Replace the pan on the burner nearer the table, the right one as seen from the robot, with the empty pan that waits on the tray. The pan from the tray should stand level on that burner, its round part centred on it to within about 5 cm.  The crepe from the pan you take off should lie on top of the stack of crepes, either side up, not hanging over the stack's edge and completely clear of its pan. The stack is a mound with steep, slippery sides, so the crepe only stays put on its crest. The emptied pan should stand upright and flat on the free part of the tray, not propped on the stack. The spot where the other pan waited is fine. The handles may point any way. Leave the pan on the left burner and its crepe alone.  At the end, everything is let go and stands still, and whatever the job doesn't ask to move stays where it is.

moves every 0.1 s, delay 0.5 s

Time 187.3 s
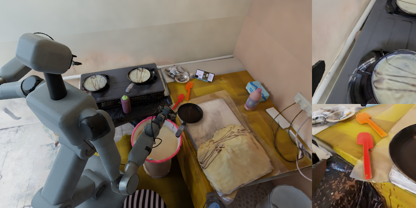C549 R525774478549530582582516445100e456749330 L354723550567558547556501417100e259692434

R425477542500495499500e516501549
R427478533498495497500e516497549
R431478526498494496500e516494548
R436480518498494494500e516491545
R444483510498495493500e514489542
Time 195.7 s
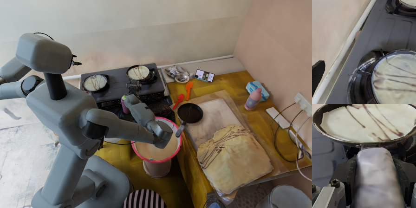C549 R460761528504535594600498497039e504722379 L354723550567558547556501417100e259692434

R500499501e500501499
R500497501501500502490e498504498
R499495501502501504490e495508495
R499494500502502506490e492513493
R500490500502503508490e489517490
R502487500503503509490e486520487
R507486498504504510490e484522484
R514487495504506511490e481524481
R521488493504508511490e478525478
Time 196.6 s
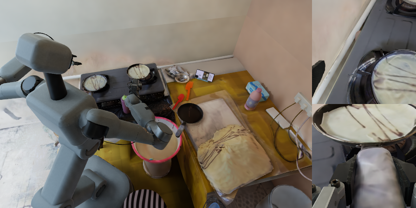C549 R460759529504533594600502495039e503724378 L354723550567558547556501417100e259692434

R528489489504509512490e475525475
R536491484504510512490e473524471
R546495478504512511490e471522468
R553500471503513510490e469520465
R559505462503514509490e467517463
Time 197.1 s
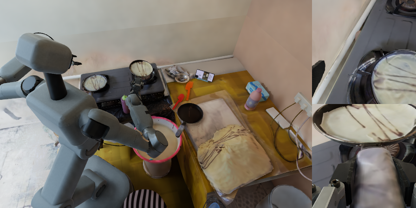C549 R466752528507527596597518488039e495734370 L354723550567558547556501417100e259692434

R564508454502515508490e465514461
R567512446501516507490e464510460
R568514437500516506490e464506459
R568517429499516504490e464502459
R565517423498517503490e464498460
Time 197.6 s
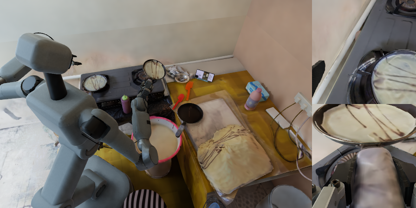C549 R489748518523523595588537470039e481745355 L354723550567558547556501417100e259692434

R561516418496516501490e465494461
R555513415495515500490e467491463
R550510413495515499490e469488464
R543506416495513498490e471486467
R536503420494511497490e473485470
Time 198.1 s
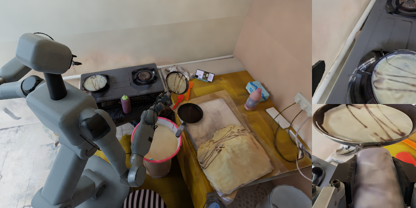C549 R524754487547525585572545447039e463749336 L354723550567558547556501417100e259692434

R531499425494510497490e476485474
R524497434494509497490e479485477
R518495444495507497490e483486481
R512495456496505498490e486488485
R508497468497504499490e490491489
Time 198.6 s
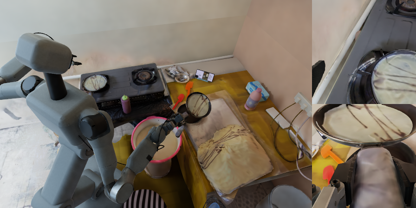C549 R551759444568530567556539426039e448744318 L354723550567558547556501417100e259692434

R504498483e495494494
R500499495e498497497
R498500500
R497501501
R498501501
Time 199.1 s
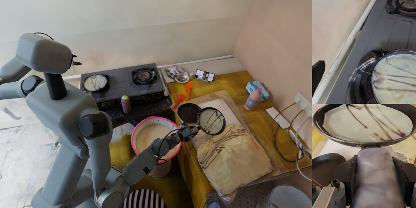C549 R563758414578532554546529416039e439738309 L354723550567558547556501417100e259692434

R498501501
R498501501
hold
hold
hold
hold
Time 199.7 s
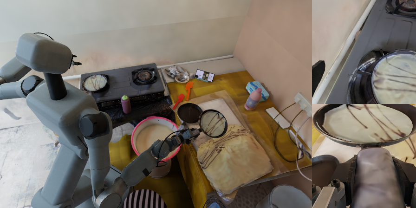C549 R564757411579532553545528415039e438737308 L354723550567558547556501417100e259692434

R502496504507501503490
R505491507515502507490
R508487499517502508490
R509486491517502509490
R509488487517502509490
R509488487517501508490
R509490486516501509490
R510491485516501509490
R510490486517501508490
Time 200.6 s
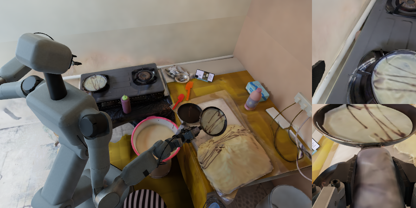C549 R564754413576529558540550423039e436740311 L354723550567558547556501417100e259692434

R510490485517501509490
R509491485517501509490e503497496
R510490485517501509490e505494493
R502504497508500505490
R496515509499500500490
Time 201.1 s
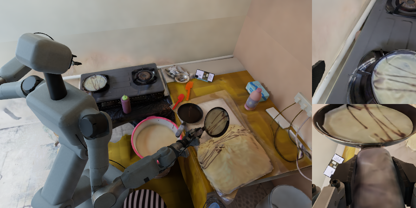C549 R567748407572522566529577443039e433742314 L354723550567558547556501417100e259692434

R490519518
R490517519498500499490e498501501
R490516519498500498490e499500500
R489516519498499498490
R489517518498499499490
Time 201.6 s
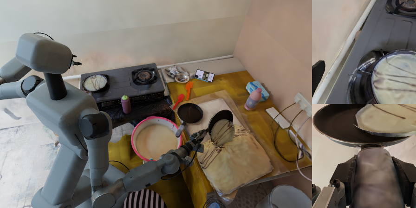C549 R570746403570515569518591462039e433742314 L354723550567558547556501417100e259692434

R490518518498499499490
R491518519498499499490
R491518518498500499490
R499508502502500501490
R507499487506499504490e505494492
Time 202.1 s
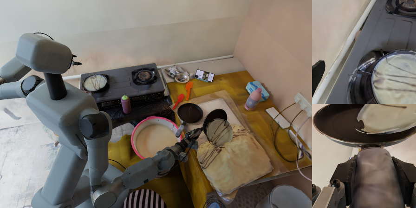C549 R565755411571516569520588458039e431743315 L354723550567558547556501417100e259692434

R515494476507501504490e507492489
R514496476506501504490
R508491485498500499490
R505483492490500494490
R506480491497499497490
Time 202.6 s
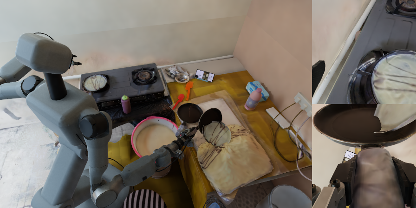C549 R562761417570516570520589459039e430745317 L354723550567558547556501417100e259692434

R509483484505499502490
R513490477506501504490
R514491476506501503490
R513491477507500503490
R514492476507500504490
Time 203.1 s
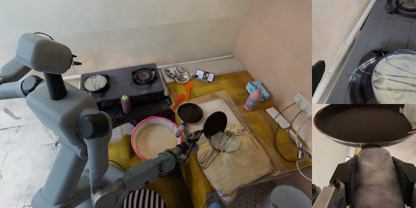C549 R567756409570517569520589458039e433741312 L354723550567558547556501417100e259692434

R514492476507501504490
R514491476507501503490e510487488
R503494495499500499490e507486486
R493499513490500495490
R484498527489499494490
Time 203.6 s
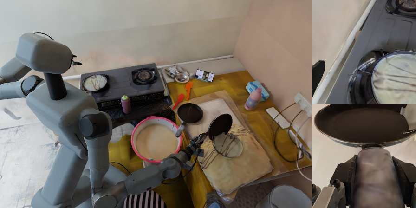C549 R572751399569513571514594470038e435739310 L354723550567558547556501417100e259692434

R485495528490499494490
R481483533488499494490
R478469540486499493490
R475457546487497491490
R474459545487497491490
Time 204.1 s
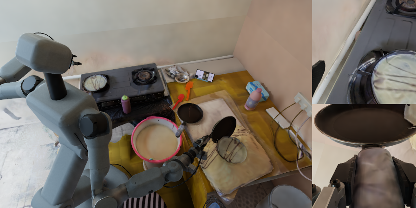C549 R574748396570513570515593467038e437735306 L354723550567558547556501417100e259692434

R484475528493498494490
R493488513499498497490
hold
hold
hold
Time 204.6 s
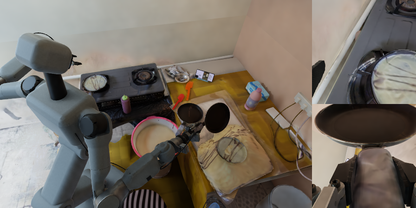C549 R565738412572522565525580445038e439734305 L354723550567558547556501417100e259692434

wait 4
R503502501e501502502
R512508503499501498490e506506506
R522518506497501495490e513510512
R531528511495501493490e520513518
R536537517492500492490e526515524
R538542524490498490490e531515528
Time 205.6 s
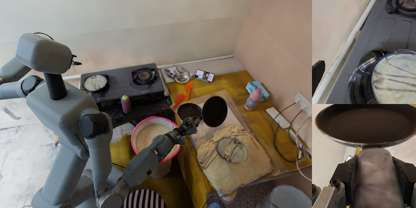C549 R562733418572522566529577443038e443734306 L354723550567558547556501417100e259692434

R538546531488496489490e535514532
R535550536485494488490e537511534
R531550539482492487490e537508535
R527550538481490487490e537504535
R523548535481489487490e535500533
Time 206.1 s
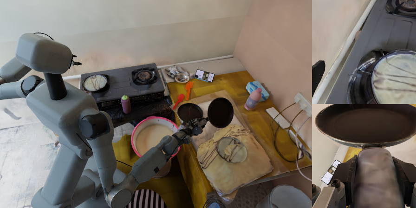C549 R576745423575519563538566435038e452739314 L354723550567558547556501417100e259692434

R520545529480490488490e532497530
R517540522481491490490e528495527
R514531516485491492490e523494522
R512523509489493494490e517495516
R509514503493497496490e510496510
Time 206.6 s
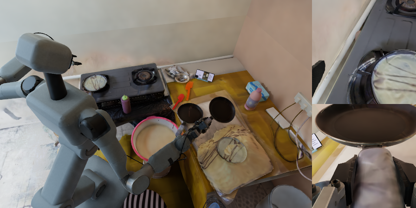C549 R590769443570521569562531428038e470743330 L354723550567558547556501417100e259692434

R505506500497500499490e504498504
R501500500
R501499500
R501498501
hold
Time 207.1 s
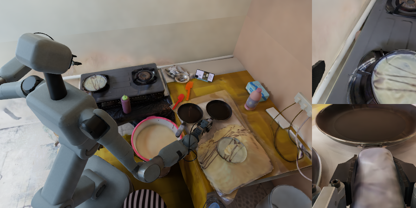C549 R597786452562530572576500435038e482741341 L354723550567558547556501417100e259692434

R501501500
R501504500501500499490
R500503501501500499523
R499503501500500500523
R499503500500500501518
R499504499500500501505
R499504499
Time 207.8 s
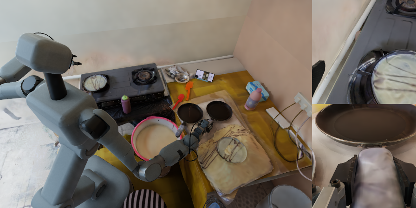C549 R598787452562531572576498435038e483740342 L354723550567558547556501417100e259692434

R499504499
R499503500
R499489499500500500508
R499474499500500500508
R495455494500500499539
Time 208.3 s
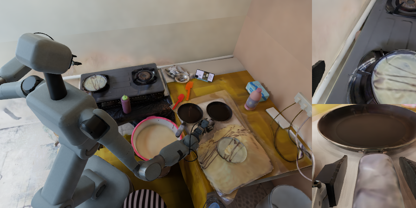C549 R598786452563529572576498435060e483740342 L354723550567558547556501417100e259692434

R490447489500499499535
R491466494500499499524
R496487499500499499507
R497501501
hold
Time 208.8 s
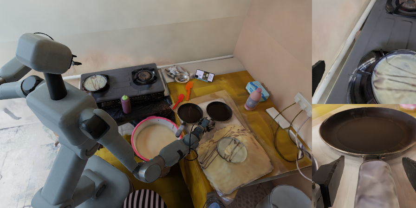C549 R597781451563530572575499434071e482739340 L354723550567558547556501417100e259692434

hold
hold
R490502503501498500500e494504499
R466506510502494501500e479514498
R438509514504491502500e459526495
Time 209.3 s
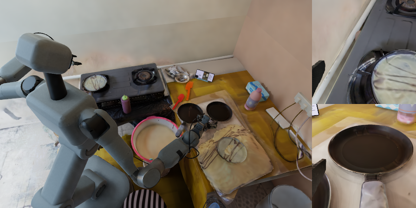C549 R595770449562530572576498435100e481737332 L354723550567558547556501417100e259692434

R420506509505489502500e439531492
R416500493505490501500e424529489
R423495473503494499500e415522487
R435495458499497498500e414512487
R448495451496500498500e422503490
R463495454495502498500e437497493
R478496469496501498500e461496496
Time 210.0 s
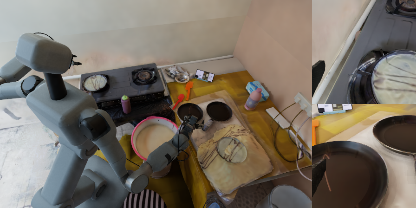C549 R568773453550527582585503447100e463746331 L354723550567558547556501417100e259692434

R493496487e485498498
R500498497
hold
hold
hold
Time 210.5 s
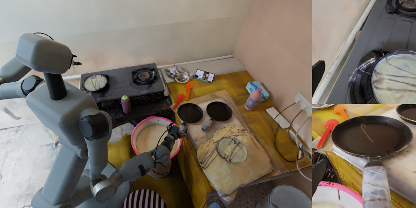C549 R539773434547530583587499451100e427751326 L354723550567558547556501417100e259692434

R503504504500500500492
R506508508500500500492
R509513515499500501479e521500498
R512516518498499501483e527500497
R511518520498498501475
R512518519499499501483
R510518516499500500482
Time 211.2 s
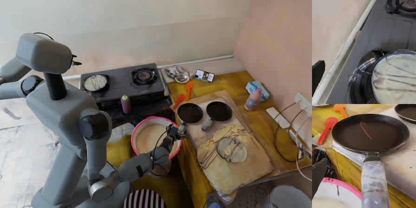C549 R539774433548530582587498450097e425751326 L354723550567558547556501417100e259692434

R508519513499500500489e516501504
R505520509500500501491e514499500
R503520506500500501495
R501513503500500501465
R501505501500500500467
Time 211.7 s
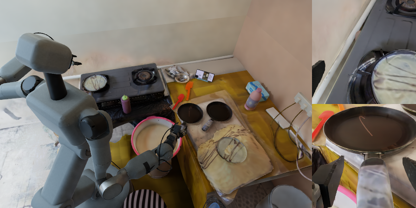C549 R545781442547533582587498451064e435752329 L354723550567558547556501417100e259692434

R501500500500500499477
R500500500499500500484
R500500500499500500484
R500500500500500500484
R500488500
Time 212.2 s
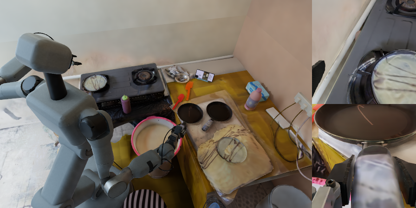C549 R547789445546534582587499451040e439753330 L354723550567558547556501417100e259692434

R500475500
R501465501
R502460502
R501473502
R501486501e504497495
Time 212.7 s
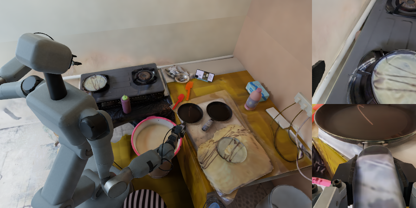C549 R547789445546534582587498451037e439753330 L354723550567558547556501417100e259692434

R501495500e503498496
R500496501
R500495502
R500495502
R500496502
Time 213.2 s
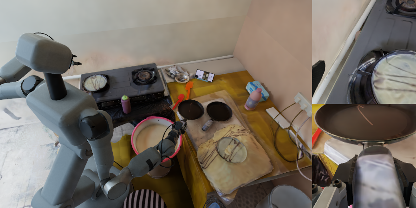C549 R547778445546535582587499451037e440752328 L354723550567558547556501417100e259692434

R500497502
R500498501
hold
hold
hold
hold
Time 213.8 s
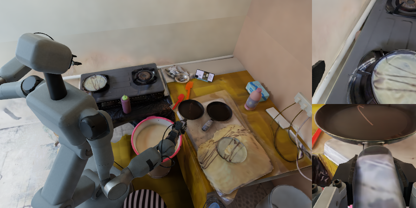C549 R547777445546534582587498451037e440751327 L354723550567558547556501417100e259692434

R498499505e502500501
R493497519502498500490e506502505
R484495539504496501490e512504512
R476493557505494503490e517506518
R467491571505492503490e522507523
R458487581505491503490e526507528
R448485585505490503490e528506531
R440483586505489503490e530504534
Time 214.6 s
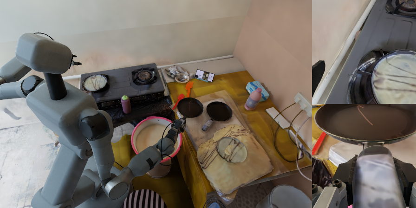C549 R545776450545532583588500452037e442752329 L354723550567558547556501417100e259692434

R433484583503488502490e532501535
R429486576501487500490e533498536
R427489567499487499490e533495536
R429494556497489498490e532492535
R433498546496490496490e531490533
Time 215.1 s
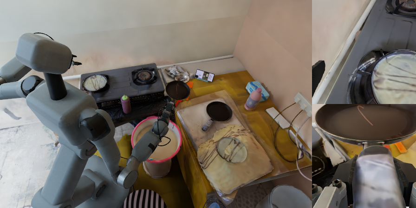C549 R525769488532526591593509465037e454754342 L354723550567558547556501417100e259692434

R439503536496490495490e528488531
R450507526495491495490e525488527
R461510518495493495490e521488523
R471510512496495494490e517489518
R480509507497497495490e513491514
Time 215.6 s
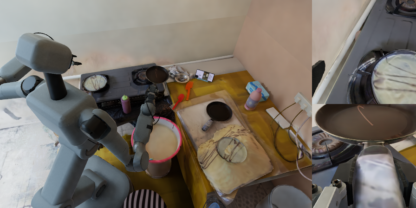C549 R490763522513526596598509484037e470753359 L354723550567558547556501417100e259692434

R489506504498499497490e508494508
R497503502e503498504
hold
R502501500
R502500500
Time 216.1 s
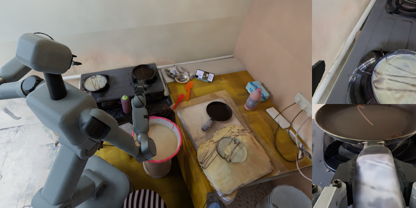C549 R468766533504532595600500496037e480747371 L354723550567558547556501417100e259692434

R502500500
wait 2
R502504500
R502507501
R501505500499499500525
R498502500499499500525
R499501500500500500520
R498505498499500501505
